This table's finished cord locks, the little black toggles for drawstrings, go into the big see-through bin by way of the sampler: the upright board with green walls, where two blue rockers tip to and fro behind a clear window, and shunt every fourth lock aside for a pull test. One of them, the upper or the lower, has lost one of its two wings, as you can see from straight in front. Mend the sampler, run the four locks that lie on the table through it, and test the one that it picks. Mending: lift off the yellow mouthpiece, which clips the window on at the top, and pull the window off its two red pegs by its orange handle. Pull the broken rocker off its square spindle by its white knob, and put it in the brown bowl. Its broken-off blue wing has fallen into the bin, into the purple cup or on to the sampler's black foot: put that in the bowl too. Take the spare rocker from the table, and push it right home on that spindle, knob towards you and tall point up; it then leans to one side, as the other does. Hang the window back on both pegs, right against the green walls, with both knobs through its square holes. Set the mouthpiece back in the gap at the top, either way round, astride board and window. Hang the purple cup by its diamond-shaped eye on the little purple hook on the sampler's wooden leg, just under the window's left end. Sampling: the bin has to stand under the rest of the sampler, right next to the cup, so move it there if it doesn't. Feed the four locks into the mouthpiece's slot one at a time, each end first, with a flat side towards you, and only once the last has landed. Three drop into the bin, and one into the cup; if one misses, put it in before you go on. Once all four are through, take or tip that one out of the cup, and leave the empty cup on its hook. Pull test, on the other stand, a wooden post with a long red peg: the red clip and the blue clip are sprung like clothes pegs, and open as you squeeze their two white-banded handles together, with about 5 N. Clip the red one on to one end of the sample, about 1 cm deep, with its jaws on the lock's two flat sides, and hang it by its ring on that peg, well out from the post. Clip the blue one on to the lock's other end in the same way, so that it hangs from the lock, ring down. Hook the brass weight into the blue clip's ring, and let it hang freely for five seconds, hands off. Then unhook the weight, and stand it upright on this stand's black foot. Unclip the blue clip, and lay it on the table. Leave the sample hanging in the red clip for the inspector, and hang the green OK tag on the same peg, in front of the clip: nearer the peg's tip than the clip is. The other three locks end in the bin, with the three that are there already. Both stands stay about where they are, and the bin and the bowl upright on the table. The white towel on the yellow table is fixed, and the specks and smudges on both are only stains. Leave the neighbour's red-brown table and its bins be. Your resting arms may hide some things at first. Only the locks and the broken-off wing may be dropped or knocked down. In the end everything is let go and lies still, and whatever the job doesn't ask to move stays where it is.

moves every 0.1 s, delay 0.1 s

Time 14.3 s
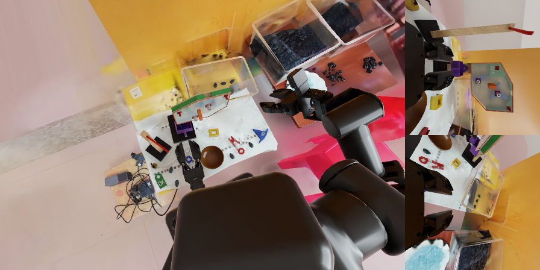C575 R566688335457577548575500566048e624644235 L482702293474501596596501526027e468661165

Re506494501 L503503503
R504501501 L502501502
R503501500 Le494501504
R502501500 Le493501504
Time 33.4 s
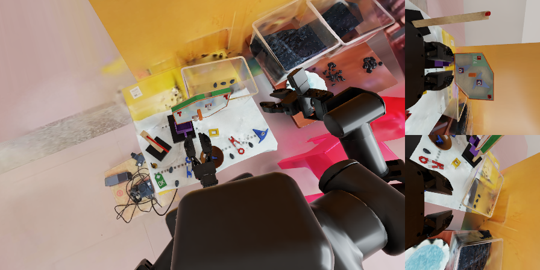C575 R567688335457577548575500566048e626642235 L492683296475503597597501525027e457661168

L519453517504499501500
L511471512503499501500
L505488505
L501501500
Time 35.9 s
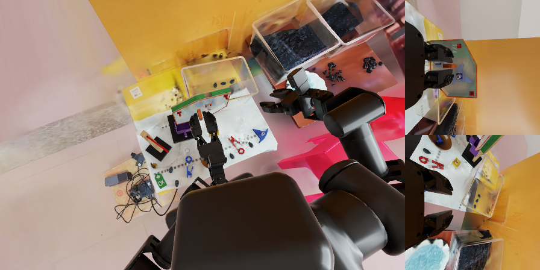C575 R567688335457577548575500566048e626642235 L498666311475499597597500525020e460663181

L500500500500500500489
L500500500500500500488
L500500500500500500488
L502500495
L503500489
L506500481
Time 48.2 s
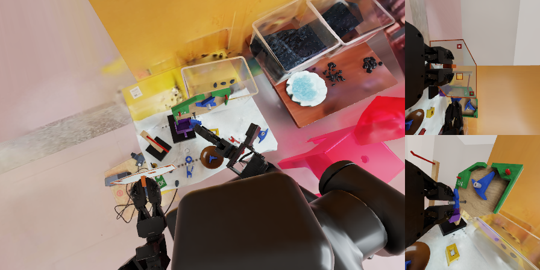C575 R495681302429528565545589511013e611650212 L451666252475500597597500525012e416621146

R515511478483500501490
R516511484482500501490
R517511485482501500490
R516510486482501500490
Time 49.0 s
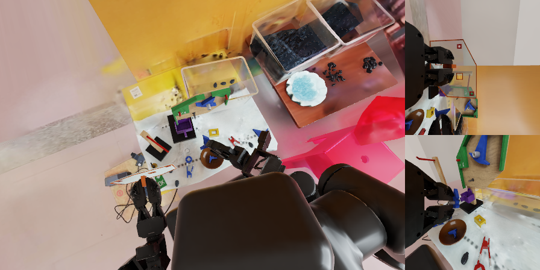C575 R507692285428555543542583463013e622639209 L451666252475500597597500525012e416621146

R511509487482501501490
R511510489483501501490
R511510488483501501490
R511513488482501501490
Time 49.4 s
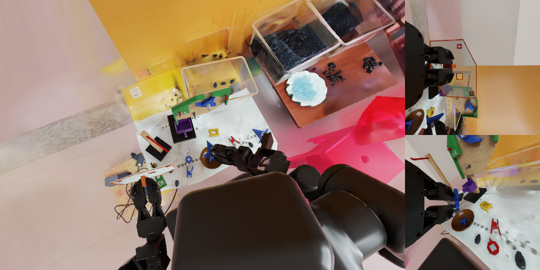C575 R510696279428563527539571441013e624638211 L451666252475500597597500525012e416621146

R511515488482501501490
R508519495489501500490
R504519501497500500490
R501517500499500500490
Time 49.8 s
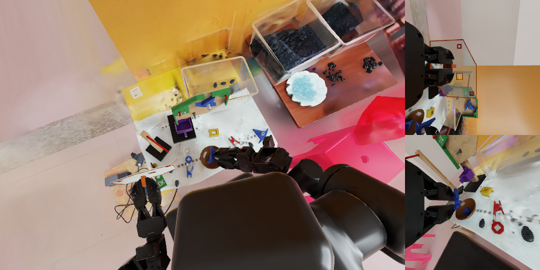C575 R514703275427567515538558428013e625638212 L451666252475500597597500525012e416621146

R500514498e495505498
R500511499
R500508500499500500490
R500507500
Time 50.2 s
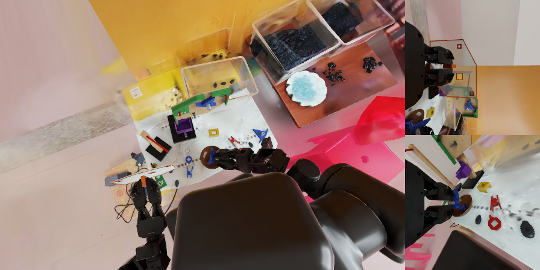C575 R514708275427567514538557427013e624639213 L451666252475500597597500525012e416621146

R499506499
R499507499
R499507500499500501490
R499504500
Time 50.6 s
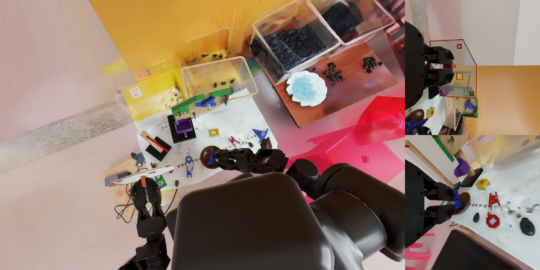C575 R514711274427567514538556427013e624640213 L451666252475500597597500525012e416621146

hold
hold
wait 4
R500499500500500500518
R500500500500500500518
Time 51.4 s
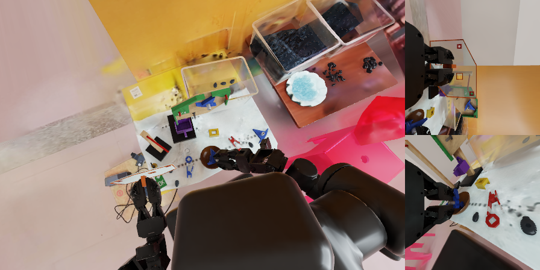C575 R514712274427567513538556426013e623640214 L451666252475500597597500525012e416621146

R500500500500500500516
R500500500500500500507
hold
hold
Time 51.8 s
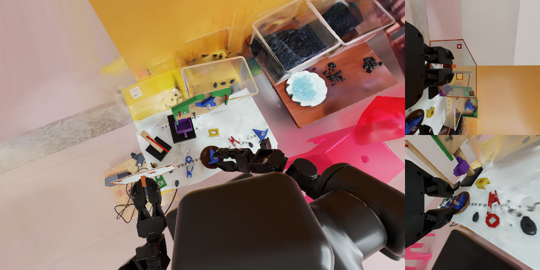C575 R514712274427567513538556426029e624640214 L451666252475500597597500525012e416621146

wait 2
R508486499
R516472498
R526474504503494495500
R531484511504489490500
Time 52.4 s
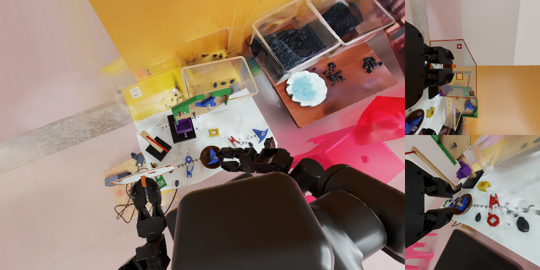C575 R518705274427568512540555427029e627636214 L451666252475500597597500525012e416621146

R530494517505487489500
R527500518506486489500
R527504520506486489500
R527505520505486488500
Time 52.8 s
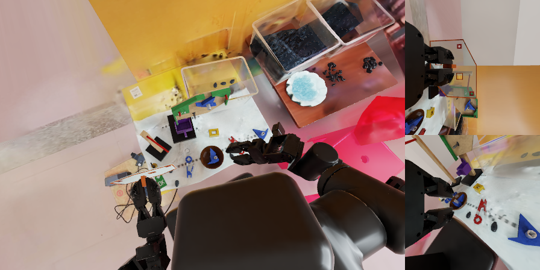C575 R529704278437577503560552440029e634631225 L451666252475500597597500525012e416621146

R527505520505486488500
R525504520506486489500
R526505520505486488500
R526504519505486488500
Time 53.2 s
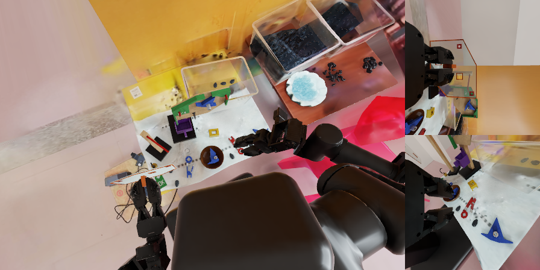C575 R540706285450587497579544457029e638626240 L451666252475500597597500525012e416621146

R526504520505486489500
R526505518505485489500
R527505519505485488500
R527505518505486488500
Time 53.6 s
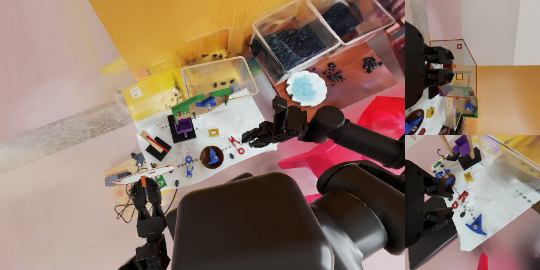C575 R550707292466594494592532478029e639620253 L451666252475500597597500525012e416621146

R526505519505486488500e496489525
R526505518505486488500
R515503512503492493500
R514502510502493494500
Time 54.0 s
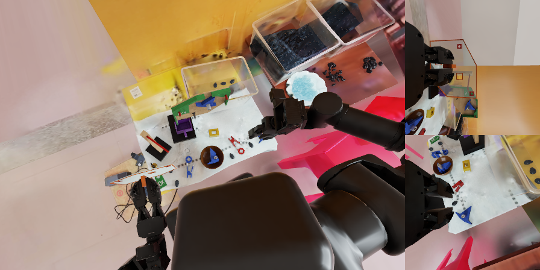C575 R560709299482598495598518498029e638616263 L451666252475500597597500525012e416621146

R516503509502491493500
R517503512503491493500
R510502507502495496500
R508501506502496496500
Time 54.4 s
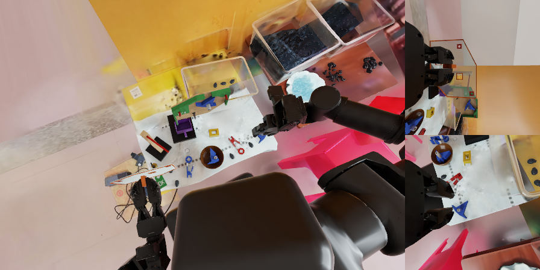C575 R565710302490599497599510509029e637614267 L451666252475500597597500525012e416621146

R509501506502496496500
R509501506501496496500
R508501505501496496500
R507501505501496497500
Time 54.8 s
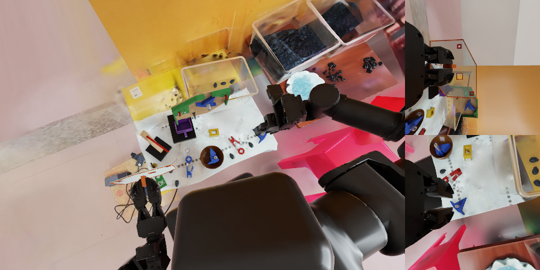C575 R569711304496600498599505515029e636614268 L451666252475500597597500525012e416621146

R507501505501496497500
R507501505502497497500
R504501504
R502501501
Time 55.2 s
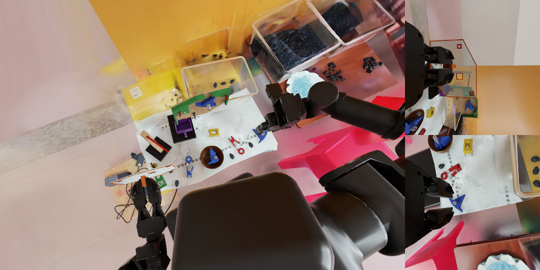C575 R571711306499600500598501519029e635615269 L451666252475500597597500525012e416621146

hold
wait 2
R501509499
R501515498
R500516496
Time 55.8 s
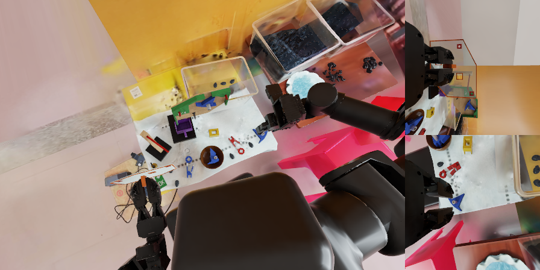C575 R572713306500600501598500520029e635616269 L451666252475500597597500525012e416621146

R500513498
R500511499
R499509499
R499507500
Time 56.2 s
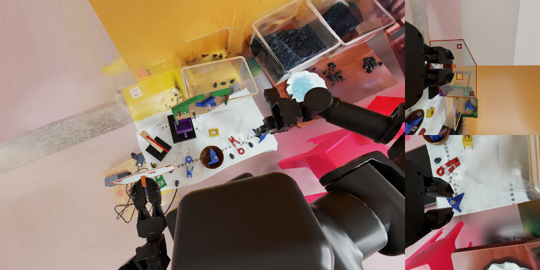C575 R572718305500600500598500520029e634620268 L451666252475500597597500525012e416621146

R499507500
R500507501
R500507500
R500504500
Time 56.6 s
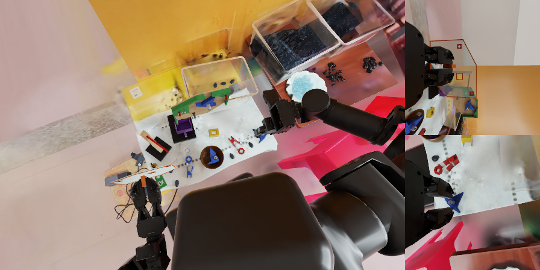C575 R572721305500600500598500520029e633622267 L451666252475500597597500525012e416621146

hold
hold
hold
R499500500500500500471
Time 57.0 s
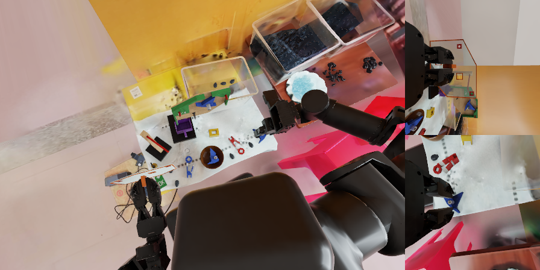C575 R572722305500600500598500520029e633622267 L451666252475500597597500525012e416621146

R500500500500500500471
R500500500500500500479
R501501500500500499488
R501501500500500499488
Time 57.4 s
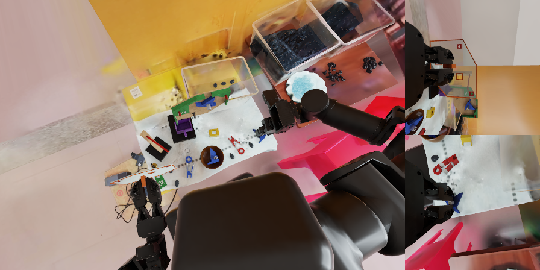C575 R571722305499600500598501520013e633622267 L451666252475500597597500525012e416621146

R501501499500500500488
R501485499
R502468499
R492465501507500502490
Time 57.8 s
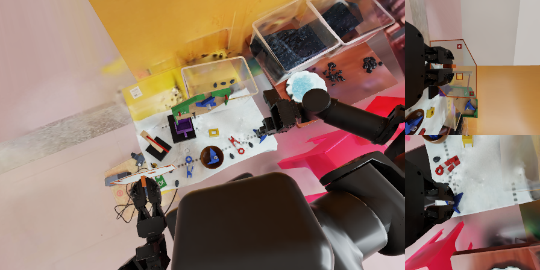C575 R571720304500600499598500520013e633621268 L451666252475500597597500525012e416621146

R483471500513501505490
R476483492515500507490
R477491493517500507490
R476495489516501508490
